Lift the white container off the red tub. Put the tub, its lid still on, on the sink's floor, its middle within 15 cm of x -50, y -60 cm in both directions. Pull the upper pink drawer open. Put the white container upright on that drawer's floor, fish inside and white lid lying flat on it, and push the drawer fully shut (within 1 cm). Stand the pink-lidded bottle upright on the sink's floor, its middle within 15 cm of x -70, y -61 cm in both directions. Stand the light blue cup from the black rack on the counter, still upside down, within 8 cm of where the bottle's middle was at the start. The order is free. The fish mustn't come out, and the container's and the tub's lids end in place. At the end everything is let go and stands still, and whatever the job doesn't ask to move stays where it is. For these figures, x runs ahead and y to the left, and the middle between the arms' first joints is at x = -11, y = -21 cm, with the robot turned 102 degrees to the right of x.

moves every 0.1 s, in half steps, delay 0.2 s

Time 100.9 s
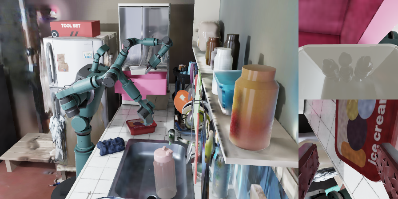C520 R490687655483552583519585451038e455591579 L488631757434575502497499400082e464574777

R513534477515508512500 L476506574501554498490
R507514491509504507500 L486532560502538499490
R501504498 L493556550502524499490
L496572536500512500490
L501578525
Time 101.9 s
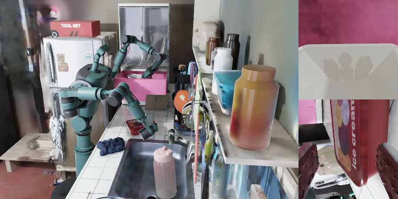C520 R493695650483539591507592462038e462608571 L483659781441575530455500411082e464573785

L502532509
L500526508
L500524508
L501514504
hold
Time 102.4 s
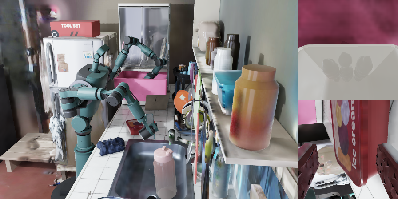C520 R493695650483539591507592462038e462608571 L484668783441575530455500411082e467576787

hold
hold
R496514514 L500500500500500500514
R493526527500498500500
R486538542
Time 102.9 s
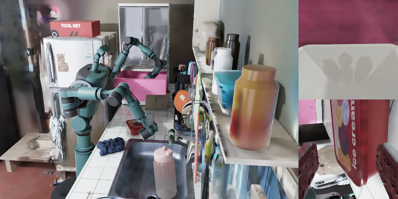C520 R493695651484539591508592462038e463610572 L484668783441575530455500411083e468576787

R484546552
R488536544500498500500 L512500493
R490524535 L527498487
R492516529 L529492483
R495514528 L528486483
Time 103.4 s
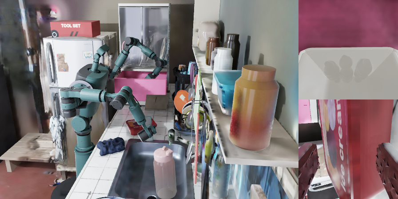C520 R490704662482539590508592462038e466615578 L486668782441575529455499411086e469577787

R495512528 L514456481
R493510525 L500428477
R496506514 L507408473498500491500
R499502504 L515396469498498485500
L540418469494494463500
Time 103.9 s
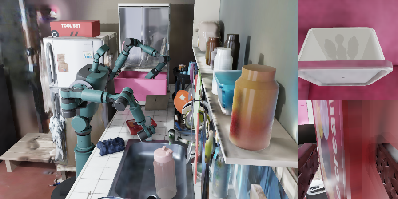C520 R489707668482539590508592462038e467618581 L490654777442576529455500411086e466575784

L566444472491492442500
L571450474492490438500
L571452474490490437500
L558460479491494448500
L546466484495496459500
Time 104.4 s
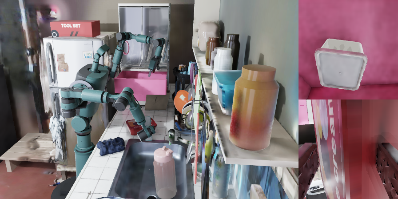C520 R489707668482539590508592462038e467618581 L506637768484597520465513407086e452564783

L532476490496496470500
L521484493497496481500
L509492496500498492500
hold
hold
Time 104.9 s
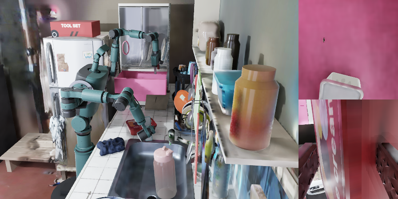C520 R489707668482539590508592462038e467618581 L514632766507598517472518406086e441558783

hold
hold
R500500500500500500463 L500500485496492501460
R500500500500500500463 L502502471491484504460
R500498500500500500478 L502504449486470506460
R500500500500500500487 L501506430481458509460
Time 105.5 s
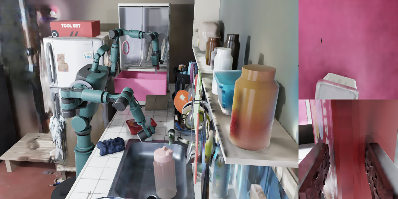C520 R489707668482539590509592462014e467618581 L514631763505599514478515404052e443559781

R500500500500500500487 L499510404475448514461
R500500500500500500488 L500510388471438515478
R500480500508500502490 L502516387472432513500
R500458500515500504490 L504520387474430512500
R503440490528500505490 L503560443507438496500
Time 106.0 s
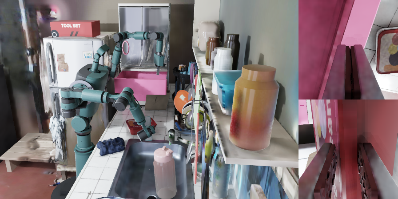C520 R488706668481537591509593464013e467619579 L515633737493599489534492406000e449564770

R505426483537500508490 L504598501540444484500
R506430464539502509491 L506570547542452483500
R507434450541504509491 L510532577538462483500
R507464421524510504491 L511512594537466487500
R508496396506516500491 L512502601534468489500
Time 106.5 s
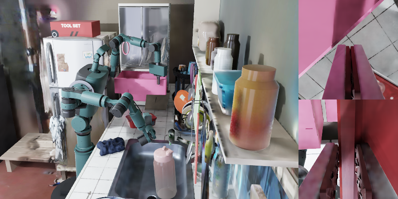C520 R489688661481504598501600496010e465623569 L516649738506599511576503435000e443568751

R511510391502526501491 L511500603532466488500
R513516392499532502491 L510500600533466486500
R514520390498534501491 L510504600537464487500
R513522392498536499491 L510504600539462488500
R513522392498538501491 L508508598541462486500
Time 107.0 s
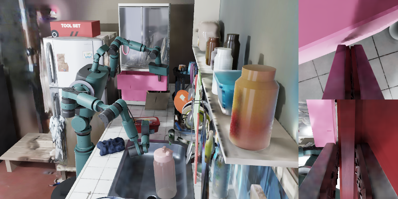C520 R492691632505502600500600498010e456624550 L520650766509589545594508466000e442575741

R514522390498536501491 L510510594542460484500
R514522390498536501491 L506510576534466489500
R511522391498536501491 L504510561527474493500
R510534401496532501491 L502508544516484496500
R510546411493530504491 L502506532509492498500
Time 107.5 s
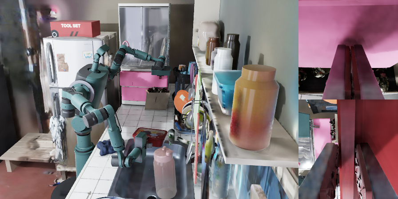C520 R495698602539505592498600495010e444625535 L522651789498568574600502502000e450587734

R505562443486518506491 L503502526504496499500
R503576474483508510491 L503502526e510492515
R500576492482504512491 L502500523
R501574498482500512491 L502500523
R500558500485500508491 L501500513
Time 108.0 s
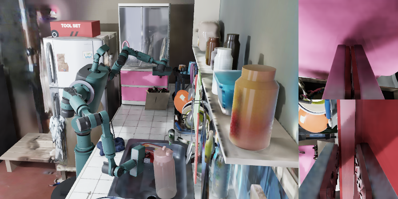C520 R497716589552521583489598482010e440629531 L522652796495565576600501505000e454589736

R499542502488500507491
R499536502488500507491
R500538500487500509491
R501536498487500509491
R500534500488500507490
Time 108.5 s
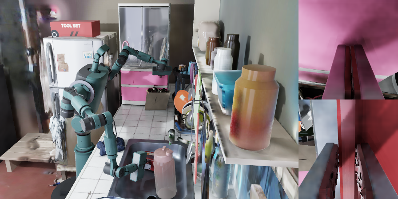C520 R497727589550534580483594470011e443631534 L523652798495565576600501505000e454588737

R500520500493500504490
R500504500
hold
hold
hold
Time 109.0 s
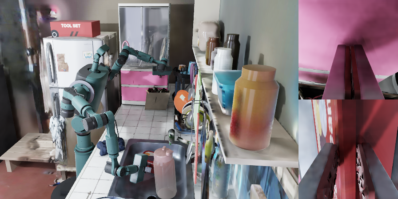C520 R497732589549541577479591465012e445631535 L522652798495565576600501505000e454589736

R498502501500500500530 L506490487502502499540
R499502502500500500530 L511480476504506499540
R500500500500500500519 L518464455506510500540
L525450438508514500540
R492494485 L528446437510516501537
R485490473 L525448438511516499520
R482472468 L519462453507512498500
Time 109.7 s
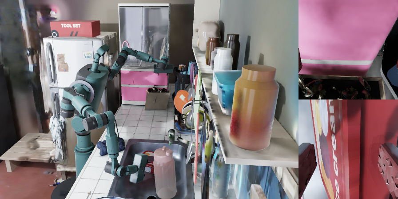C520 R496731588548541578479591465041e443629534 L528641786503559580600501495081e453590734

R480454468 L512476470504508499500
R485424473 L506490485
R491400481
R494400484 Le504490509
R495410486 Le503488511
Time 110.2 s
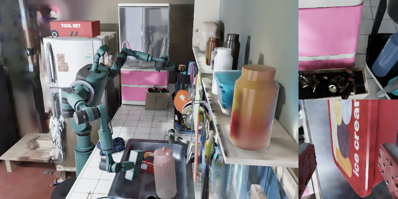C520 R492715581548541578479591465041e435618530 L531635778509556582599500489085e452591732

R496436491
R498458493
R499480496
R501494498
hold
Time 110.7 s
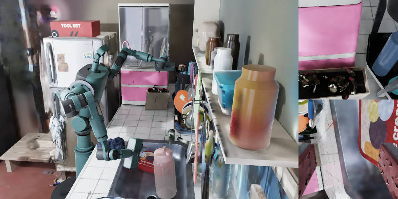C520 R491700579548541578480591465041e425605528 L531635778509556582599500488085e452590733

hold
hold
hold
L501498502e501496504
L508494510502502501500e504492509
L517490521506506500500e508486517
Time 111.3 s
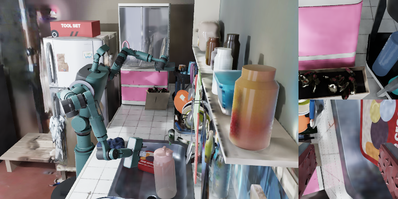C520 R491700579548541578480591465041e425604527 L531635778510556582599500488085e453589734

L523484529508508500500e510480525
L533480532508512500500e513476535
L542478530511516499500e514472541
L548476528513520497500e514470545
L555474519511524497500e513468551
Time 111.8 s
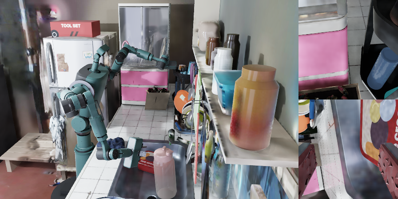C520 R491700579548541578479591465041e425604527 L538631786517549586598502479085e455584742

L560472508509528496500e512468555
L563468497510534494500e509468556
L563466482508536492500e506470555
L563464467507536489500e507474556
L557460458505538489500e506476555
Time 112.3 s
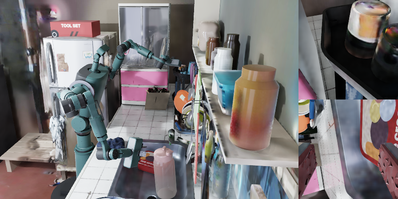C520 R491700579548541578479591465041e425604527 L555623786544539581588501452085e458576755

L549458449503538488500e500478552
L542458445503534488500e502482546
L533460447501530488500e502488540
L521466454501526490500e499488533
L514472464500518492500e499492525
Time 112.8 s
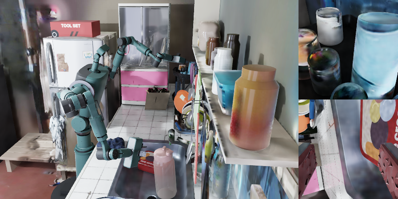C520 R491700579548541578479591465041e425604527 L568612773572529563567494426085e459571768

L508482479499510496500e501496513
L502494492e498498506
hold
hold
hold
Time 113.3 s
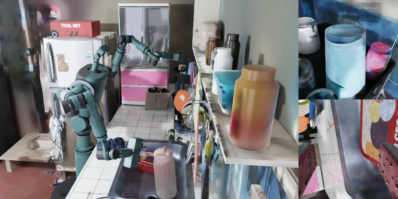C520 R491700579548541578479591465041e425604527 L570608768578527556560492420085e460571773

hold
L512514509
L526530520
L539548531
L550558538
L545544533
L538530527500500500500
L536518527
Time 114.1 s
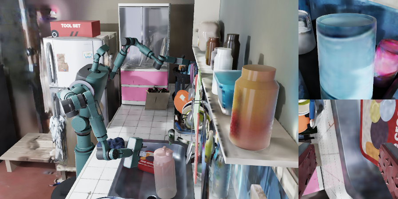C520 R491700579548541578479591465041e425604527 L580619775579527556560492420085e467576775

L538514527
L535510524
L529510522
L515506512
L503504503
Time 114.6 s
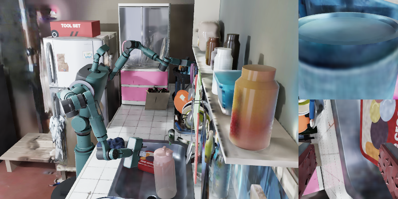C520 R491700579548541578479591465041e425604527 L589622782579526556559491420085e472581777

hold
hold
hold
L500500500500500500460
L500500500500500500460
L500500500500500500460
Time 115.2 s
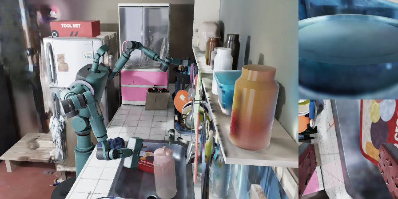C520 R491700579548541578479591465041e425604527 L590622783579526556560492420070e473582778

L500500500500500500460
L500500500500500500460
L500500500500500500460
hold
hold
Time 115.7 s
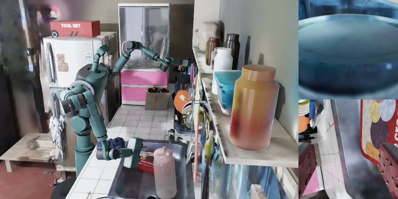C520 R491700579548541578479591465041e425604527 L590622783579526556560492420066e472582778

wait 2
L500480500
L500458500
L499430498
L497414497
L457440467
L417474438
L401486429
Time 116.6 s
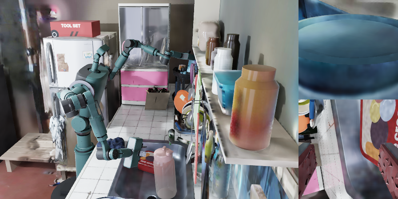C520 R491700579548541578479591465041e425604527 L586607780578527556560492420066e467577777

L395494430501498498490
L388512447501494498490
L384528462501492498490
L387546479500490500490
L389558495500488500490
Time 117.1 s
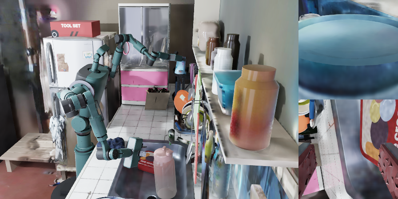C520 R491700579548541578479591465041e425604527 L557610764576527559563491423066e453567768

L398572495502486501490
L407582493502484501490
L428600489502480501490
L447612483502476501490
L471624478499476502490
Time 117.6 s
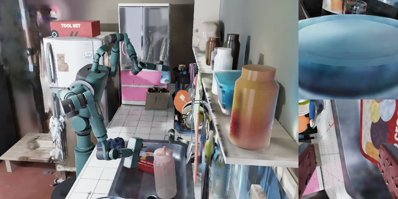C520 R491700579548541578479591465041e425604527 L531631761567526570574490433066e449569756

L488628476501474502490
L494630478502474501490
L496632478502476501490e533620424
L496620484501484502490e523608440
L496610491499492502490
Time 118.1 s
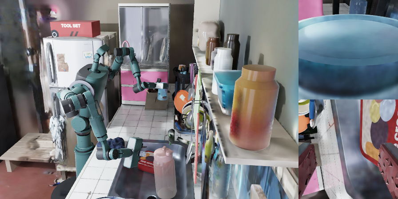C520 R491700579548541578479591465041e425604527 L527665755548526584588491453066e459592737

L497598497
L498590499
L500566500
L498544499
L498534499
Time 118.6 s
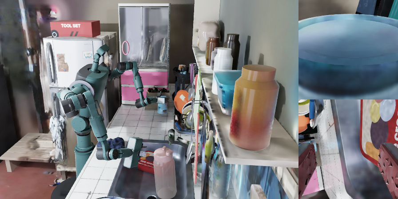C520 R491700579548541578479591465041e425604527 L526690754544527586590492457066e464613728

L498532499
L500516500
hold
hold
hold
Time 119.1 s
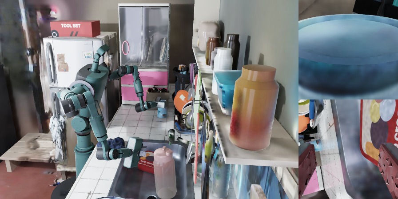C520 R491700579548541578479591465041e425604527 L526695754544526586590491457066e465619728

L500500500501500498520
L500500500501500498520
L500502500500500500514
hold
hold
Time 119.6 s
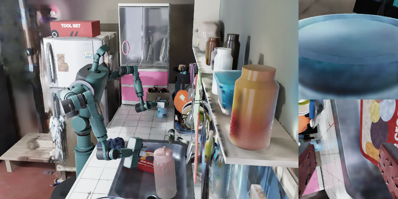C520 R491700579548541578479591465041e425604527 L526695754544526586590491457085e465618727

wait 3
L496480493
L492458485
L489430478
L487412472
L490428476
L492450483
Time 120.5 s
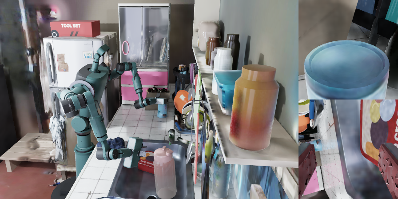C520 R491700579548541578479591465041e425604527 L524682750544526586590491457085e462611727

L496474493
L501492498
hold
hold
hold
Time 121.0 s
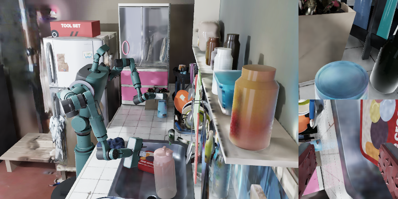C520 R491700579548541578479591465041e425604527 L523675747545526586589490456085e459605727

hold
hold
hold
hold
hold
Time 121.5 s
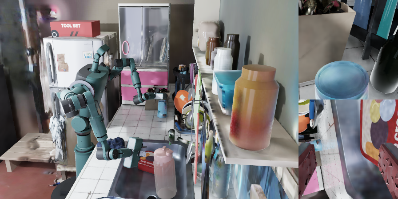C520 R491700579548541578479591465041e425604527 L523675747545526586589490456085e459605727

hold
hold
hold
hold
hold
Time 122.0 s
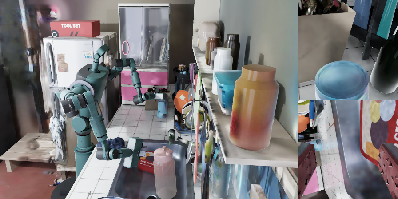C520 R491700579548541578479591465041e425604527 L523675747545526586589490456085e459605727

done
